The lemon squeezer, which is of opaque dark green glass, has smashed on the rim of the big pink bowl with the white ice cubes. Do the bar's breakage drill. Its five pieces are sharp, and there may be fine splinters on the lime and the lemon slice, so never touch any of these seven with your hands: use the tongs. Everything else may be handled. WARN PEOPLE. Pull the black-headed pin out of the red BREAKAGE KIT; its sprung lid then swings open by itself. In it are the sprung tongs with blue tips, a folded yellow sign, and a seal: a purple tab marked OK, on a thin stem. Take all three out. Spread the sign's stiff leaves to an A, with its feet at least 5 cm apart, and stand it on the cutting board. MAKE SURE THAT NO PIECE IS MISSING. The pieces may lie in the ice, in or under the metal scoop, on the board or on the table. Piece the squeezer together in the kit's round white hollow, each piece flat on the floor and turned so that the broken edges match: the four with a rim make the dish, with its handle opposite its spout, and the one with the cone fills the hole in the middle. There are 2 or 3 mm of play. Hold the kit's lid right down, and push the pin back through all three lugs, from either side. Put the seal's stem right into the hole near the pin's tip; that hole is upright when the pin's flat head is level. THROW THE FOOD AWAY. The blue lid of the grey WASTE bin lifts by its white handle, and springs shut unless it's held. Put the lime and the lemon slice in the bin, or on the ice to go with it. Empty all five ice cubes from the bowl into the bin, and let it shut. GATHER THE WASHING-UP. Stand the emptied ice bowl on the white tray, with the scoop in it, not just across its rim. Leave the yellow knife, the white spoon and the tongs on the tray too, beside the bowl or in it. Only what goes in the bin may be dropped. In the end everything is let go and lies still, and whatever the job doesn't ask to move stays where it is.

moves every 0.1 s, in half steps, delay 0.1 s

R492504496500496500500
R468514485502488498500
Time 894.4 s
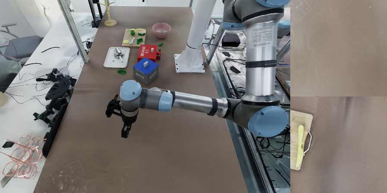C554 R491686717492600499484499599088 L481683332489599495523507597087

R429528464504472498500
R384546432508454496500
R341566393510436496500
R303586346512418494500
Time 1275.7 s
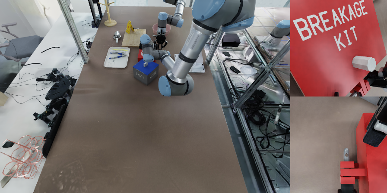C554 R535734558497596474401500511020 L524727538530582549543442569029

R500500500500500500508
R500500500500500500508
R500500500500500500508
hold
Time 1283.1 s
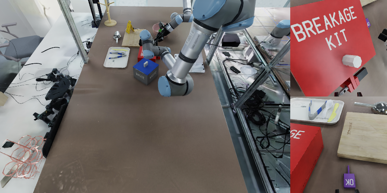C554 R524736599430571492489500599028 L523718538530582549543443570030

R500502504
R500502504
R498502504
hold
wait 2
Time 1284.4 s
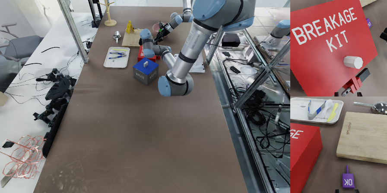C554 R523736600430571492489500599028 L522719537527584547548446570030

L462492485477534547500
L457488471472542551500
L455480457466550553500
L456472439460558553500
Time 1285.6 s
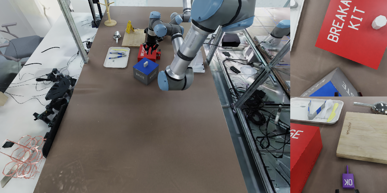C554 R523736600430571492489500599028 L508707514487599492597514520030

L483428404450556512500
L488438422458546507500
L490454444470534505500
L495470464480522503500
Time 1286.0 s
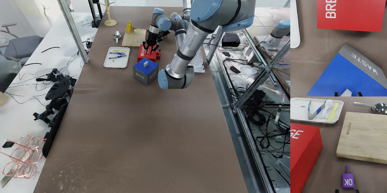C554 R523736600430571492489500599028 L506698502478594476597521492030

L497482480488512500500
L498490490494506500500
L500494496
hold
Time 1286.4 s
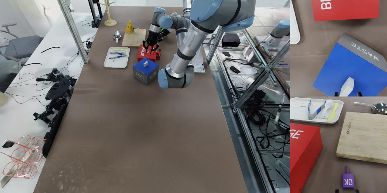C554 R523736600430571492489500599028 L506695498475593471597521484030

hold
L496502496494506500500
L489510478480520501500
L479522457462540501500
L470530437442560500500
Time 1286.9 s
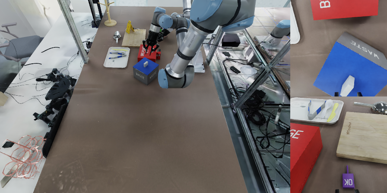C554 R523736600430571492489500599028 L505695497474592469596520480030

L466530425428572496500
L468528425424574494500
L472520439434562494500
L481514459452544495500
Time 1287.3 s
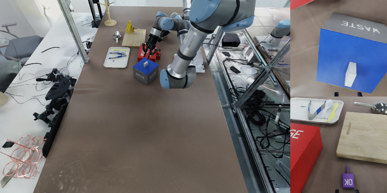C554 R523736600430571492489500599028 L502698489464582455587511451030

L489508474470526497500
L494506486484514498500
L498504492492506498500
L498504494
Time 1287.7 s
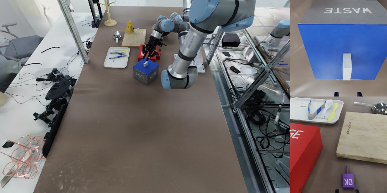C554 R523736600430571492489500599028 L500699486458575448579501438030

L500504496
L500504496
L500502496
L500502496
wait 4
R490506500500502500509
R480512501500502500509
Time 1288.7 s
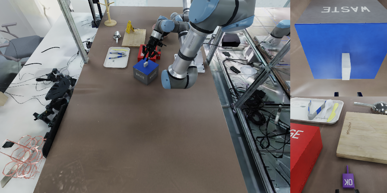C554 R523736600430571492489500599028 L500700485458575448578500438030

R470516503500502500509
R472514503500502500509
R470516503
R472516503
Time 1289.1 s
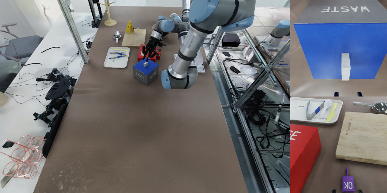C554 R521738600430571492490500599037 L500700485459574448578500438030

R470518503
R472518503
R472518503
R474516503
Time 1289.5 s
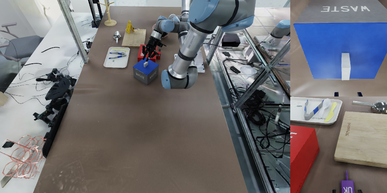C554 R518739600430571493490500599037 L500700485459574448578500438030

R476514503
R478514503
R482512503500502500500
R486512502
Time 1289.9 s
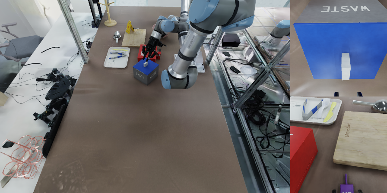C554 R515741600430571493490500599037 L500700485459574448578500438030

R490512502
R492514500
R494514500
R494514500
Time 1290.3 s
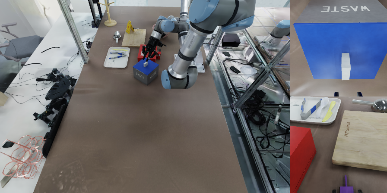C554 R514743601430571493490500600037 L500700485459574448578500438030

R494512500
R494512502
R496510502
R496508502
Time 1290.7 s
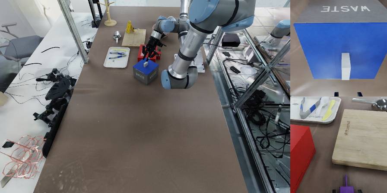C554 R513744601430571493491500600037 L500700485458574448578500438030

R498508502
R498508500
R498508500
R498510500
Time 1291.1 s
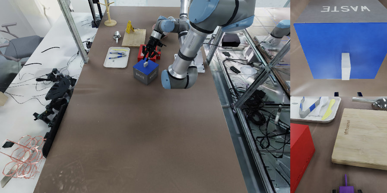C554 R513745601430571493491500600037 L500700485458574448578500438030

R498510500
R498510502
R498510502
R498510502
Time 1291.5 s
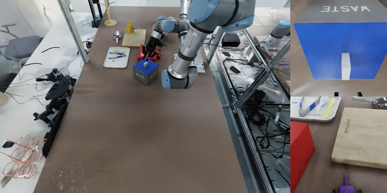C554 R513746601430571493491500600037 L500700485458574448578500438030

R498508502
R498504500
hold
hold
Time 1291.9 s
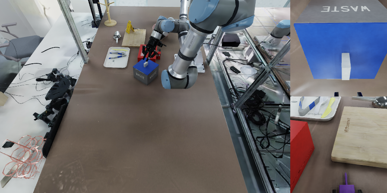C554 R513747601430571493491501600037 L500700485458574448578500438030

hold
R498502502502500500463
R500502502502500500463
R500502502502500500463
R500502502500500500464
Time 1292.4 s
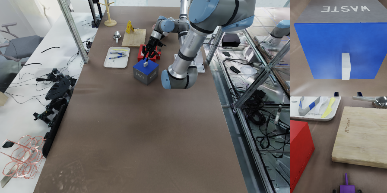C554 R513747601430571493491500600031 L500700485458574448578500438030

R500502502500500500475
R500502502500500500475
R500502502500500500475
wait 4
R500490502
R500478502
R500468502
R500458502
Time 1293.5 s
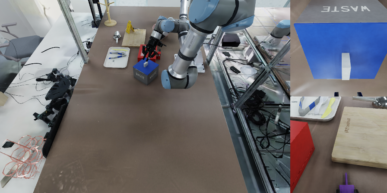C554 R513746601430571493491500600025 L500700485458574448578500438030

R500454502
R500460502
R500472502
R500482502
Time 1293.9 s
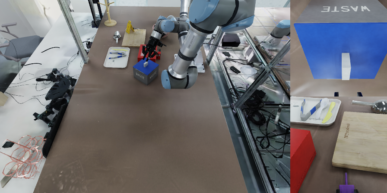C554 R513741601430571493491500600025 L500700485458574448578500438030

R500490502
R500494502
hold
hold
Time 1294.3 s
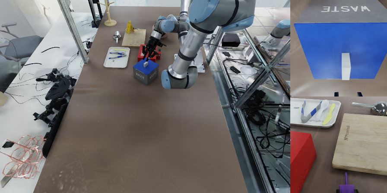C554 R513740601430571493491500600025 L500700485458574448578500438030

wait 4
R500500496498502500490
R504494488492506498490
R507486476484514494490
R511474462474522489490
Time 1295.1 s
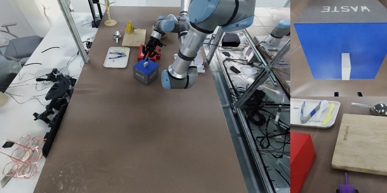C554 R513739601430571493492501600025 L500700485458574448578500438030

R518460445463530483490
R522448435453538477490
R528436425445546474490
R532426419441552470490
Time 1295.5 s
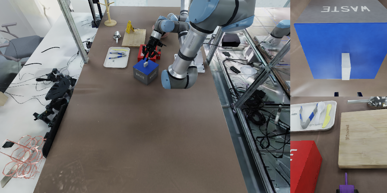C554 R515735595434574491503515599025 L500700485458574448578500438030

R535418417437558468490
R539410417437562464490
R542404419437564464490
R544402423439564462490
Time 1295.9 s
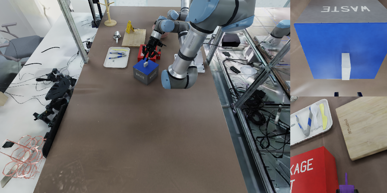C554 R519726586441580486529537588025 L500700485458574448578500438030

R544402431441562462490
R544406439447560464490
R540412447453554465490
R537422455459548469490
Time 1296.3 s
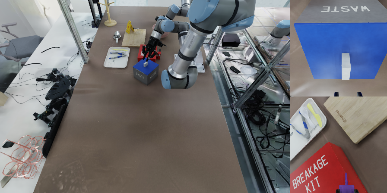C554 R524714577450584480556549566025 L500700485458574448578500438030

R531436465467540475490
R523452475475528481490
R514468484484518488490
R508480490492510492490
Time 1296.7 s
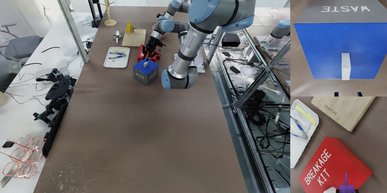C554 R528707573455586476572550548025 L500700485458574448578500438030

R504490494496506496490
R502494496
R500496496
R500498496
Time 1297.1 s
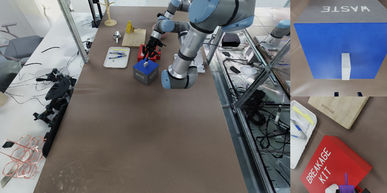C554 R528705572457587476574550544025 L500700485458574448578500438030

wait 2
R500500496498502500490
R502504488492506498490
R501508478484514496490
R503516466476524493490
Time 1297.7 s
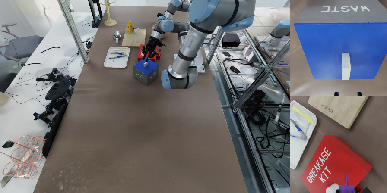C554 R528705572456586475575550543025 L500700485458574448578500438030

R507522452466534489490
R508528442457542483490
R510532432449550480490
R512536426443556476490
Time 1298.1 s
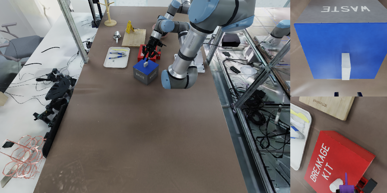C554 R529707567456585470582551526025 L500700485458574448578500438030

R514536422439560472490
R514538420437562468490
R516536421435564464490
R516534425437562462490
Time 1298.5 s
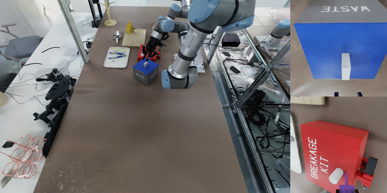C554 R530711558457581460589544493025 L500700485458574448578500438030

R518532429439560462490
R518528435441554462490
R516526443447548464490
R515522452453542467490
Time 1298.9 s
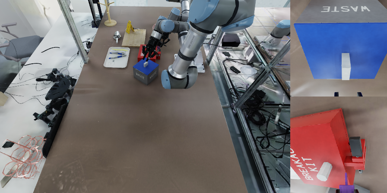C554 R532715549458576450589524461025 L500700485458574448578500438030

R513518462461534473490
R511512472471524481490
R507508482482516487490
R506504490490508492490
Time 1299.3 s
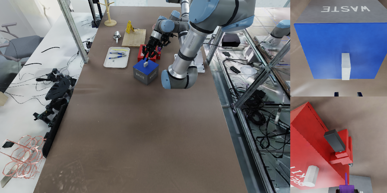C554 R533717544458571444584506445025 L500700485458574448578500438030

R504504494496504496490
R504502498
R504502498
hold
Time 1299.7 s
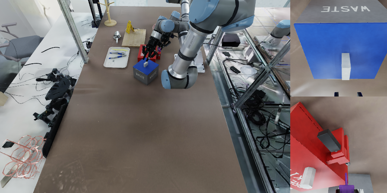C554 R533717543458571443582502443025 L500700485458574448578500438030

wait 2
R502506500
R502508500
R502510500
R502510500
R500510500
R500510500
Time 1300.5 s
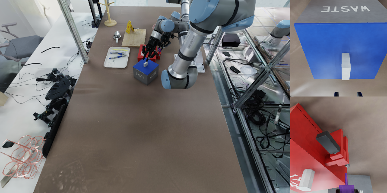C554 R534718543458571443582502443025 L500700485458574448578500438030

R500510500
R500510500
R500508500
R502508500
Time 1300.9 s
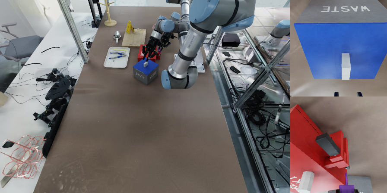C554 R534719543458571443582502443025 L500700485458574448578500438030

R502506500
R502508500
R500508500
R500508500
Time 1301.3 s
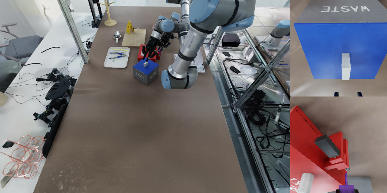C554 R534720543458571443582502443025 L500700485458574448578500438030

R500508500
R500506500
R500506500
hold
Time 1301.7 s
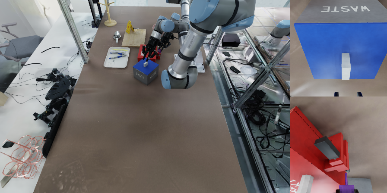C554 R534721543458571443582502443025 L500700485458574448578500438030

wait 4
R500502500
R502504500
R502504500
R500506500
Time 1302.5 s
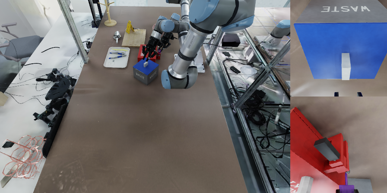C554 R534722543458571443582502443025 L500700485458574448578500438030

R500506500
R500506500
R500506500
R500508500
